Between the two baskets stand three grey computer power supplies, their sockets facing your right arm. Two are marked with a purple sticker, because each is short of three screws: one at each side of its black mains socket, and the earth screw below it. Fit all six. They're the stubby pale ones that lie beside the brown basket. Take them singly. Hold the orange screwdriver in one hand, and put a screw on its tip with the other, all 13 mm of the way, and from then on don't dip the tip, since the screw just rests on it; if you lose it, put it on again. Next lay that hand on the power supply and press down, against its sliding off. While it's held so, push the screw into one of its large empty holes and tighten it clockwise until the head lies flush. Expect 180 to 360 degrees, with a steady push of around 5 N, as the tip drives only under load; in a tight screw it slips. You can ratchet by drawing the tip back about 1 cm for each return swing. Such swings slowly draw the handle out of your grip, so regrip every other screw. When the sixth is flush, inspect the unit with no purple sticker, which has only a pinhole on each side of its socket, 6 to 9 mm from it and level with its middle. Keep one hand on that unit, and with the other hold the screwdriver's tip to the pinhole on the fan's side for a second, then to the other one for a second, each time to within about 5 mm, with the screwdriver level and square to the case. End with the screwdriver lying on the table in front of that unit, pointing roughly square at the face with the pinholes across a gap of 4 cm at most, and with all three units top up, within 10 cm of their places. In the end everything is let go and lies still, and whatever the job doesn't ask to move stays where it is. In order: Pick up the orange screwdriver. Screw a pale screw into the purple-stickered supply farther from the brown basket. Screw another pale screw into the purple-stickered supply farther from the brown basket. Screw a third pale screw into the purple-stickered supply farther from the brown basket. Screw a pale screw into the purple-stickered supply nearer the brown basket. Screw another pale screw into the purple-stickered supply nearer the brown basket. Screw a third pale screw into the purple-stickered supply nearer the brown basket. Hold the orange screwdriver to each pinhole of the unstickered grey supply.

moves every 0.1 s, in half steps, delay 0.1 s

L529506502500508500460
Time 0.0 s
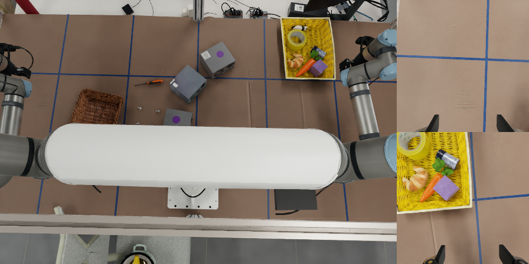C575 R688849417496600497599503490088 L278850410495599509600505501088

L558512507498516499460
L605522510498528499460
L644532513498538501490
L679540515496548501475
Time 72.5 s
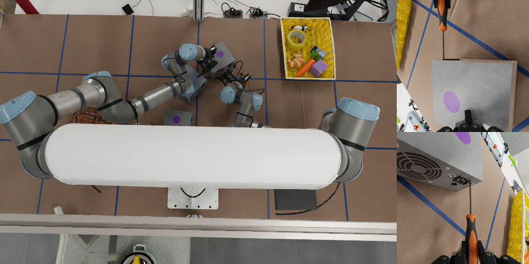C575 R564890427536576555567438542023 L520882459543582539430557457000

R493492502463498562490 L493514494
R494492500463498562490 L493514494
R496492501463498562490 L493514494
R496492501463498562490 L493514494
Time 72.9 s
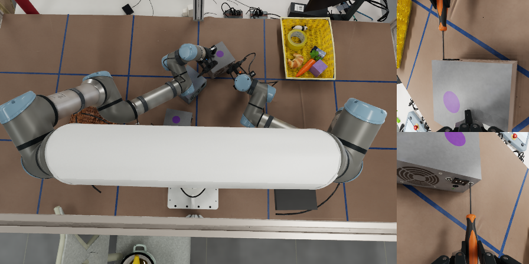C575 R564890427514590541579465550023 L520882459543582539430557457000

R498494501463498562490 L493514494
R498494501463500562490 L493514494
R498494499463500562490 L493514494
R500494500463500562490 L493514494
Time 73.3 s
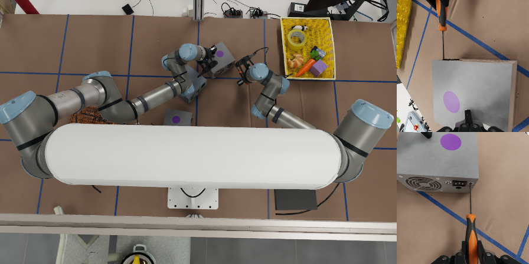C575 R564890427493596528584490553023 L520882459543582539430557457000

R500494500464500560490 L493514494
R502494499464498560490 L493514494
R504494499462498560490 L493514494
R505494497462498560490 L493514494
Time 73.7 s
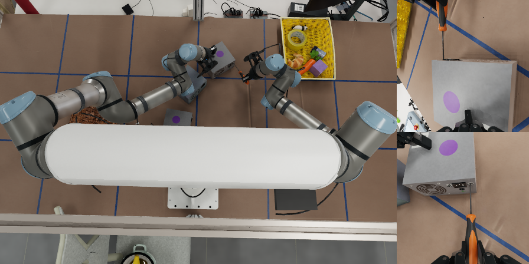C575 R564890427469594513583520552023 L520882459543582539430557457000

R503496497465498556490 L493514494
R502496499466498551490 L493514494
R500498500477500535490 L493514494
R497500503488502519490 L493514494
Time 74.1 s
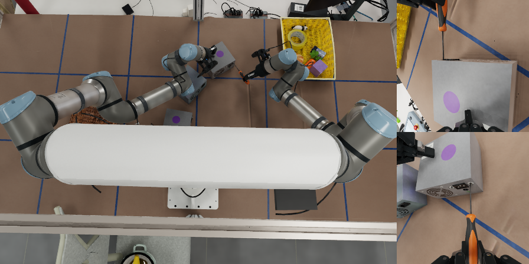C575 R564890427447585500575547547023 L520882459543582539430557457000

R495500503495502509490 L493514494
R497500503 L493514494
R497500503 L493514494
R497500503 L493514494
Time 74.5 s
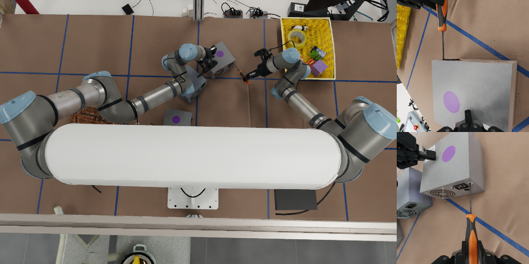C575 R564890427442581497572553545023 L520882459543582539430557457000

R497500503 L493514494
R497500503 L493514494
R497498503 L493514494
R497498503 L493514494
R497498503 L493514494
R497498503 L493514494
R497498503 L493514494
R497498503 L493514494
R497498503 L493514494
R506498485 L493510494
R518498468 L493506494
R524500455503500497490 L487490486
R527506443504500495490 L479474479496500505500
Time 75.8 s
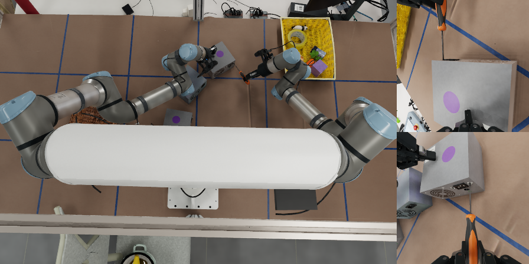C575 R565889426442581497572553545023 L520882459543582538430557457000

R518514445509498482490 L451464448493502508527
R511522449514498473490 L425454422490502512527
R501530452521498463490 L388464384487504517527
R497534455524498455490 L357478354481504522526
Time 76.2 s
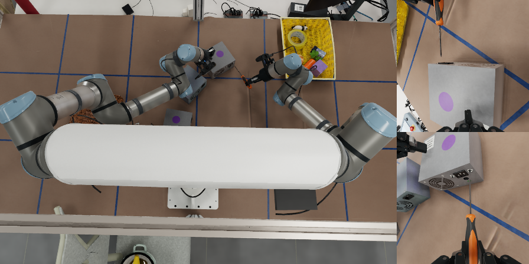C575 R567891420447585500575547546023 L515879453540584536428553456008

R493536458526498454490 L345488340481504523510
R493536458526496454490 L341494332481504523500
R493536460526496454490 L342496335481504523500
R491536460526496454490 L346496338481504523500
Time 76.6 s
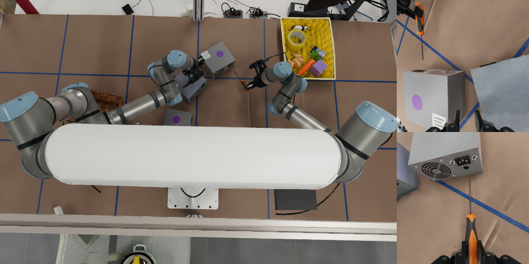C575 R566895415464593509582527551023 L498878435533590529423543453027

R490534464525498457490 L347496338481504523500
R491532466523498459490 L349494339481504523500
R493528475517498470490 L349496339481504523500
R493524481512500481490 L349496341481504523500
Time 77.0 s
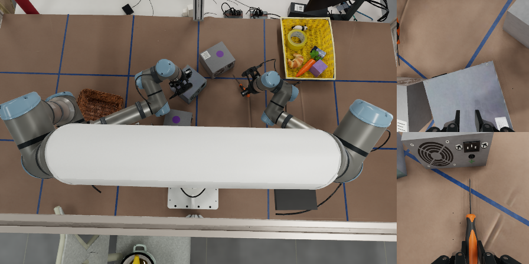C575 R565900411481596519584506553023 L480878416524595521418531452027

R495518488505500489490 L351504341481504523500
R497514495503500497490 L350512343481504523500
R497508497500500500515 L354530344481504522500
R496504499499500502515 L355546347481504522500
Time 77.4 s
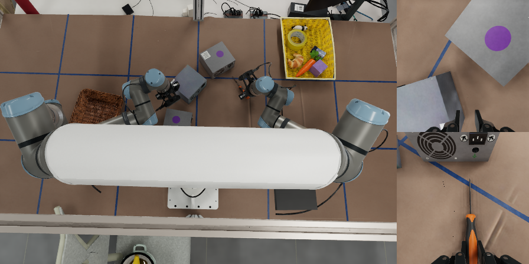C575 R565902410487597522585499553023 L462878396515598512415519451027

R496504499499500502515 L360560352483504522500
R496502499499500502515 L363570355484504520500
R498502499500500500510 L379568373486504519500
L392566387487504517500
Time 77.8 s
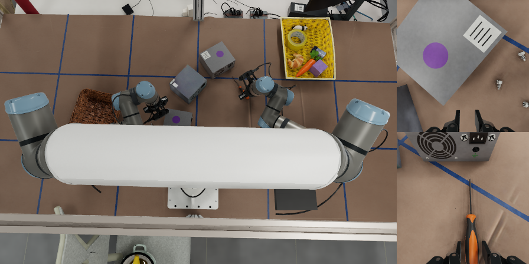C575 R565902410486597522585500553038 L445885378506600505413507451027

L422554419490502512500
L446546444493502508500
L472534473
L492526493
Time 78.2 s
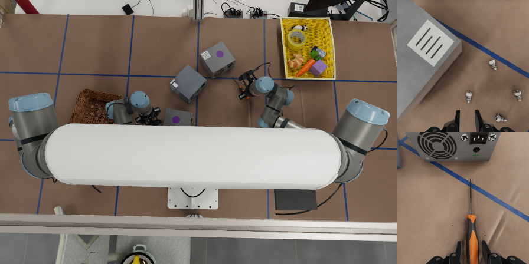C575 R565903410486597522585500553038 L434893366500600500412500452027

L499518502
L503512505
L505506506
L503502503
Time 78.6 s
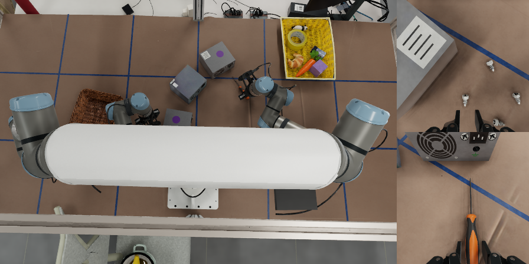C575 R565903410487597522585499553038 L433895366499600499412499452027

hold
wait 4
R499504502 L504516493501502498500
R499510504 L509534484501506498500
R498512506 L509546482501508498500
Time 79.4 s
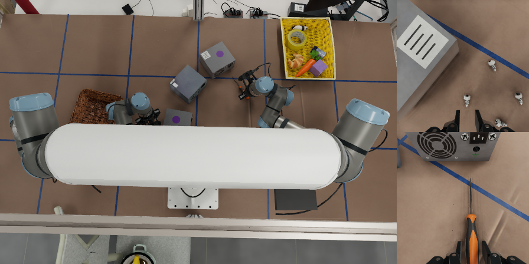C575 R565903410487597522585499553038 L434895366500600500412499453027

R501512504 L506554479500508500500
R501510504500500500462 L504548487
R501508502500500500462 L500538492
R502506501500500500462 L501526496
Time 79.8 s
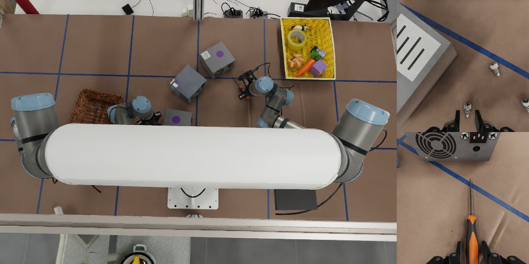C575 R565904410486597522585499553038 L435901364500600500411500455027

R500506500 L501518498
R500504500500500500476 L501512498500500500473
R500504500500500500477 L501508498500498500473
R501484498501500496477 L501506498500498500473
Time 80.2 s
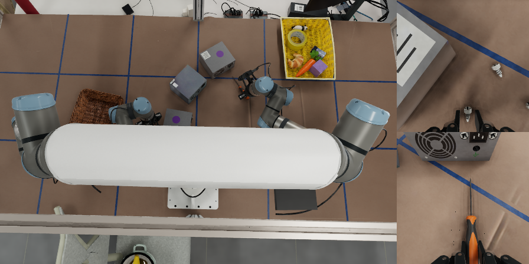C575 R565904410486596522584500553024 L435903364500600500410500456027

R499464498504498493490 L501504498
R495450494511496484490 L506476502500498500489
R492442491519494477490 L509450505500498500489
R489450488526494468490 L528408519500498500489
